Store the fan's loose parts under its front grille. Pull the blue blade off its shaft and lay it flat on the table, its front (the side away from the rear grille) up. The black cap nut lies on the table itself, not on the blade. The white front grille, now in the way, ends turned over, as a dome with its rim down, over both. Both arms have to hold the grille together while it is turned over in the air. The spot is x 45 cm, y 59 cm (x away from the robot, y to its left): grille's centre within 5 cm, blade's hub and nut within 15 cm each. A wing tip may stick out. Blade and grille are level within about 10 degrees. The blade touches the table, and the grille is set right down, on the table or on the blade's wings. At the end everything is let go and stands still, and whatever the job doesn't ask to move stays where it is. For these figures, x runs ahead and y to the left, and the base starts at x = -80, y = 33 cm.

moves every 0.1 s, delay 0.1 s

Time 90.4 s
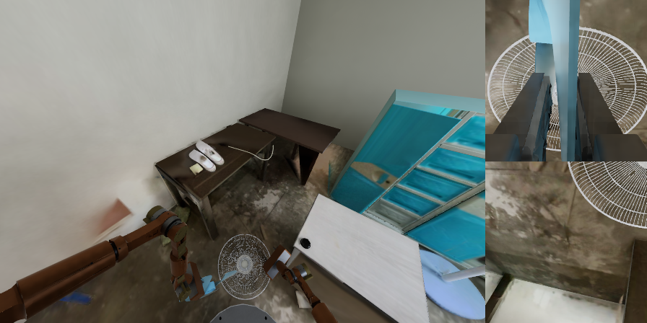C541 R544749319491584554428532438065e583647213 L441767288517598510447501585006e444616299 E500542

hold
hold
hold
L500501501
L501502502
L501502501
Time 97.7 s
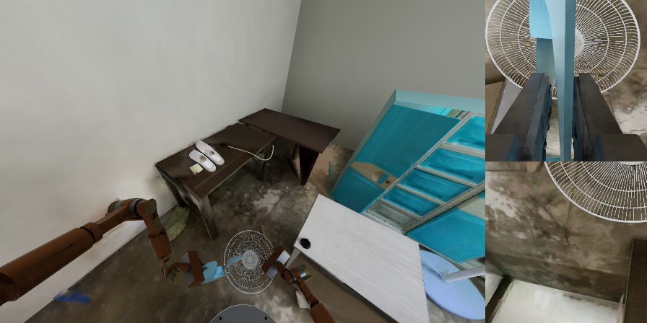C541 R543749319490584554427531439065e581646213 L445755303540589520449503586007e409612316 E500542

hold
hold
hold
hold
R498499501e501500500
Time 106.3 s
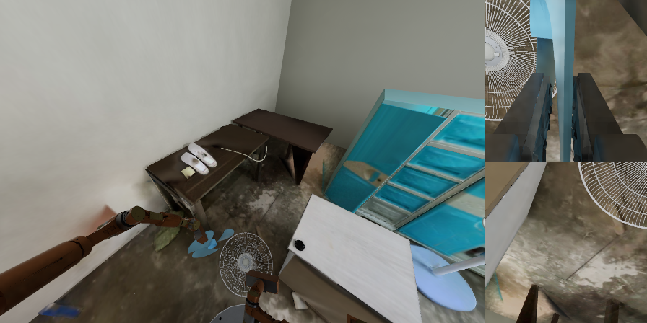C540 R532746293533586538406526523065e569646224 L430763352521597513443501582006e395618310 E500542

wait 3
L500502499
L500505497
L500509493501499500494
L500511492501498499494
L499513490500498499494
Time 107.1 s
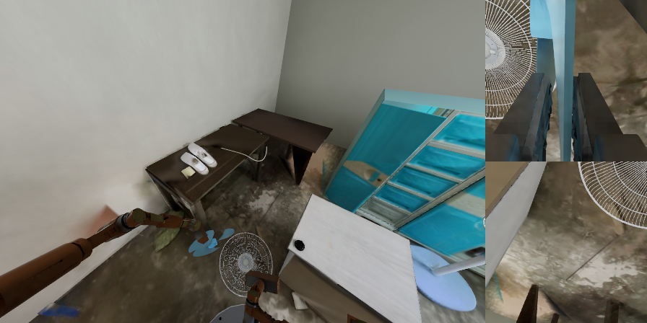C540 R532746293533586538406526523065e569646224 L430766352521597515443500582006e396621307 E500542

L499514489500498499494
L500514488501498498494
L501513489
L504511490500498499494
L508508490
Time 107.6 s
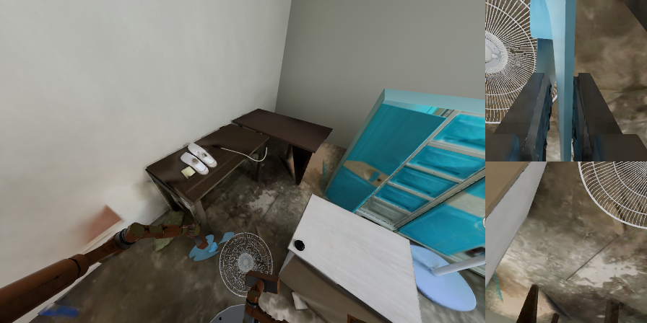C540 R532746293533586538406526523065e569646224 L430773346523596517440500580006e397629298 E500542

L513504492
L517502495
L518500496
L519500495
L518500496
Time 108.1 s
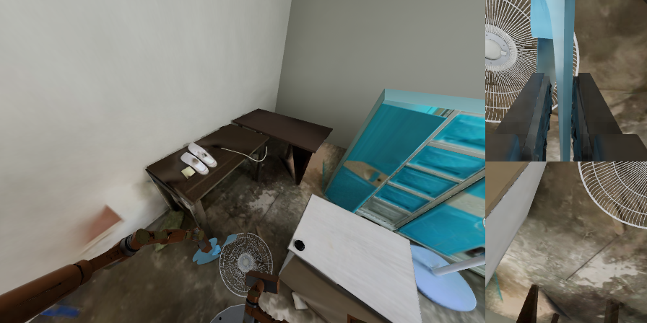C540 R532746293533586538406526523065e569646224 L438774343523596516440500580006e403631294 E500542

L519500496
L519500496
L519500495
L518500495
L518500495
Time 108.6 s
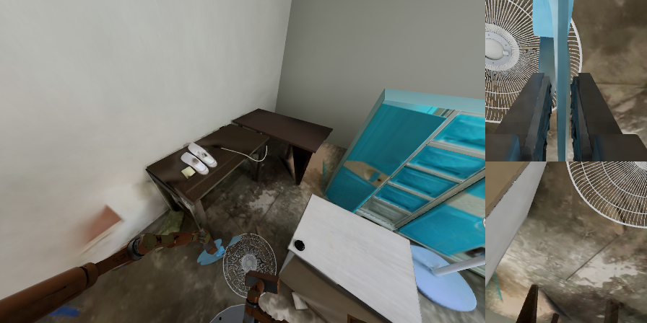C540 R532746293533586538406526523065e569646224 L448774341523596517440500580006e410632291 E500542

L513500496
L509500497
L504500499
L501501499
hold
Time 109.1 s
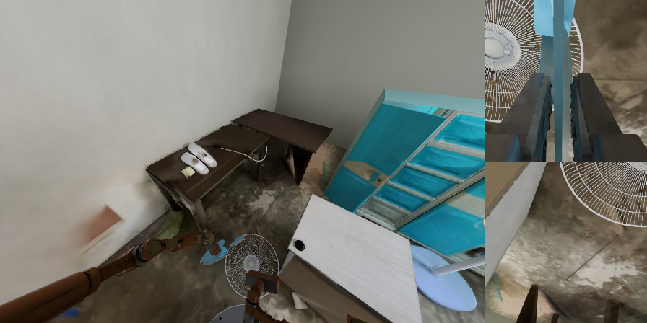C540 R532746293533586538406526523065e569646224 L451774340523596517440500580006e414633288 E500542

hold
hold
hold
L500498499500500499494
L499495499500501497494
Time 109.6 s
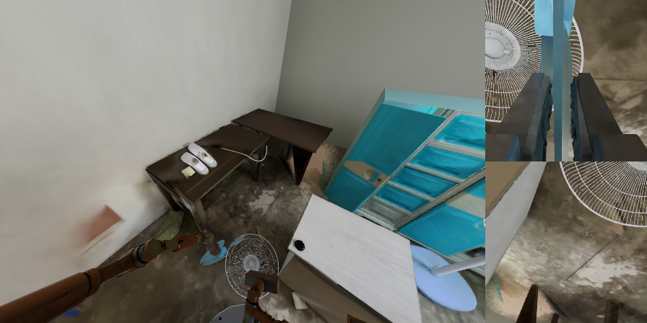C540 R532746293533586538406526523065e569646224 L452774339524596517440501580006e412631291 E500542

L496488502501503496494
L495485502501503495494
L495484501501503495494
L497485499501502495494
L499489499501502497494
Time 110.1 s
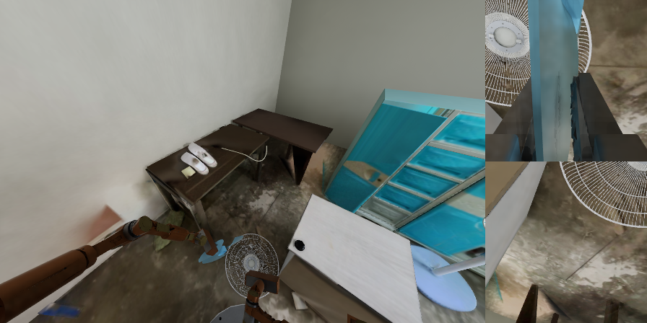C540 R532746293533586538406526523065e569646224 L449767338533593516444505583006e401623304 E500542

L499493500501501498494
L499497501
hold
hold
hold
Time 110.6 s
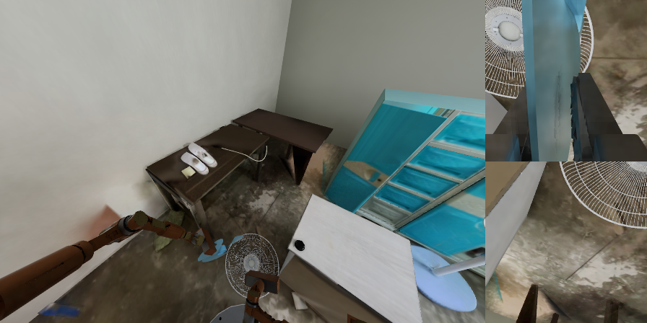C540 R532746293533586538406526523065e569646224 L449766338534592517445505583006e398621307 E500542

hold
L502502499
L505504498501500501494
L508507497501499502494e519504494
L511509497500499502494
L512511496500499502494
L512512495500499503494
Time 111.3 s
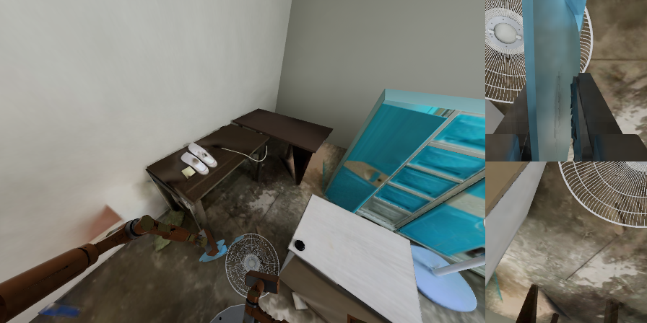C540 R532746293533586538406526523065e569646224 L453769339531593519444502583006e406624302 E500542

L512511494
L513510494501499502494
L508509495e516511480
L508505497
L503503497
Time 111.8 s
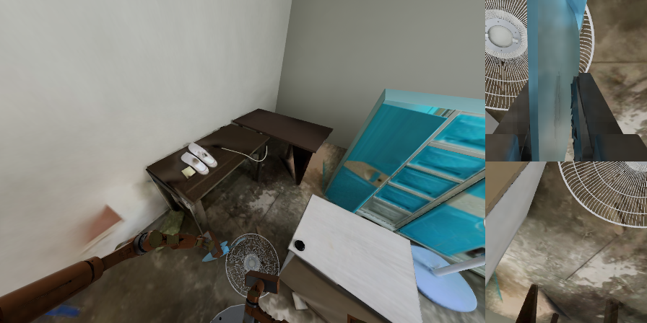C540 R532746293533586538406526523065e569646224 L458774338528594521443498582007e414630294 E500542

L501501498
hold
hold
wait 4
L499498498
L497496497501500498494
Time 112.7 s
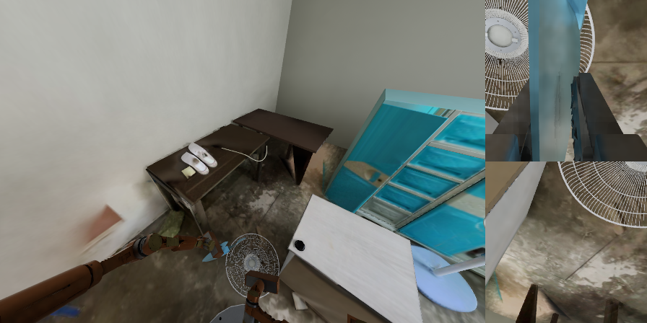C540 R532746293533586538406526523065e569646224 L458774337528594521443499582007e413630293 E500542

L493492497502502497494
L490489497502502495494
L490487497502503495494
L490487498502503496494
L494490499502502497494
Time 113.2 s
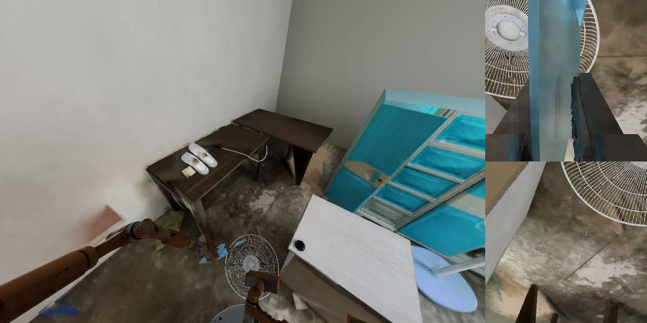C540 R532746293533586538406526523065e569646224 L452769332536591521447501585007e404624303 E500542

L496493500
L499496501
L501498502
Le496502499
Le496502498
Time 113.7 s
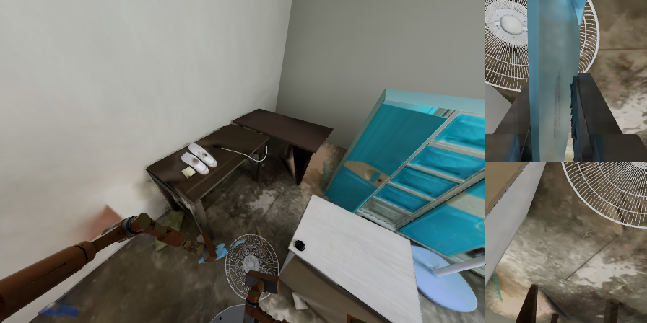C540 R532746293533586538406526523065e569646224 L452767332537590522448501585006e400622306 E500542

hold
hold
hold
hold
L500501502500501499494e490505495
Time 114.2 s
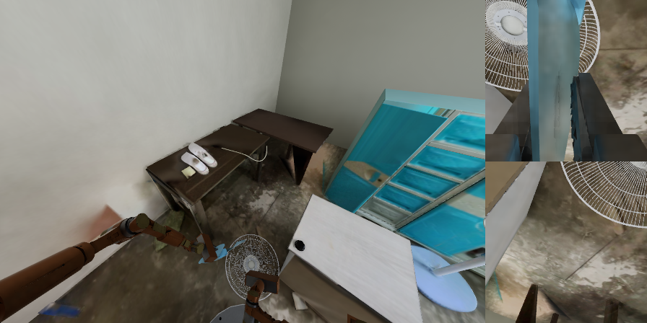C540 R532746293533586538406526523065e569646224 L452767331537590522448501585006e397623304 E500542

L499501503500502498494e483508491
L498501503499503497494
L498501505498504496494
L497502504498502497494
L497503499
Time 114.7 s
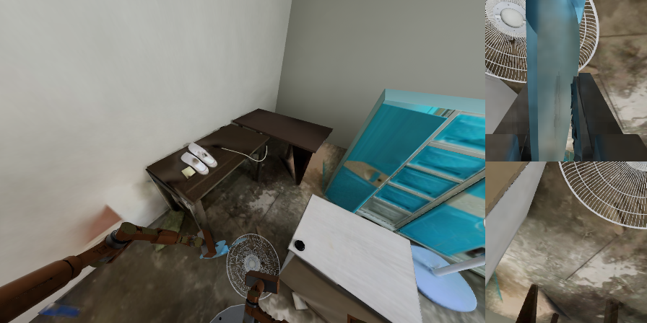C540 R532746293533586538406526523065e569646224 L452766337543588519453504588007e388629298 E500542

L500502498
Le496505492
Le496504493
hold
hold
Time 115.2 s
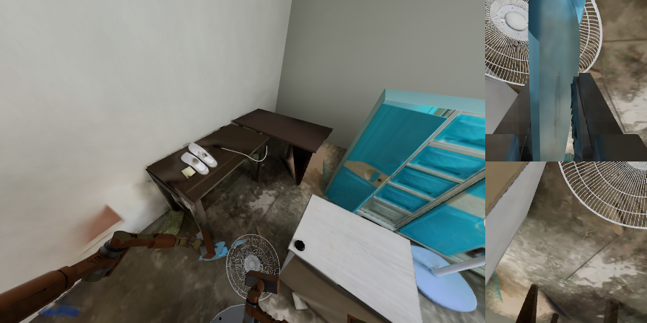C540 R532746293533586538406526523065e569646224 L451768335543588518453505588007e385632292 E500542

hold
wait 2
L498497501500501498494e491505491
L496494502499501496494e485507487
L492489503499501495494
L490486504498502494494
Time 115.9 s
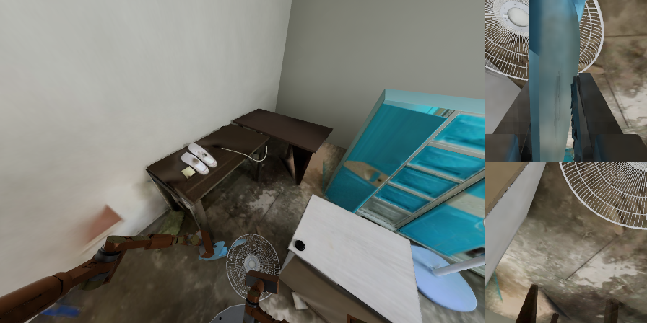C540 R532746293533586538406526523065e569646224 L449765336548586517455507589007e380633289 E500542

L492484505498502493494
L494482505498501494494
L496481504499501495494
L499481503499502496494
L500486502499502497494
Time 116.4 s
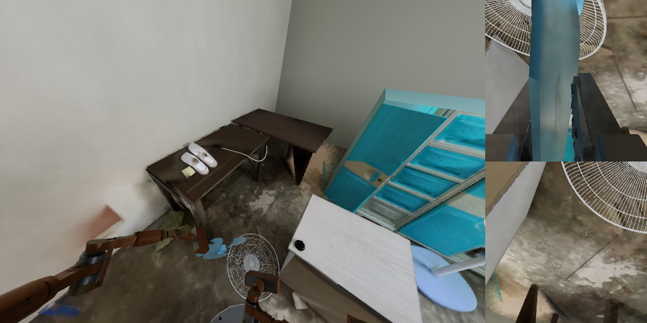C540 R532746293533586538406526523065e569646224 L446755338557581513460513591007e370633287 E500542

L500491502
L501496500
Le500502497
Le501503496
hold
